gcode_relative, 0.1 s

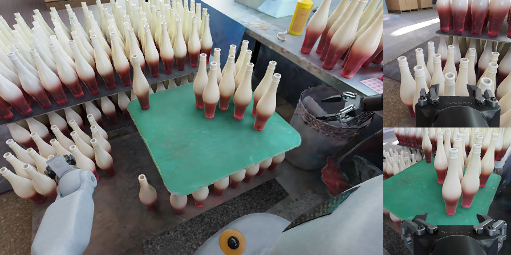R 304 -444 207, 75 32 -58, 39 -92 0, 102. L 795 422 -2, 87 23 -44, 26 -97 1, 59. Camera 107 237 705, 56 -38 -74, -56 -83 0

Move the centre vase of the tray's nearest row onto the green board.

T2 G91 G1 X5.7 Y2.8 Z-3.8 A0.0 B0.0 C0.0 S60.0
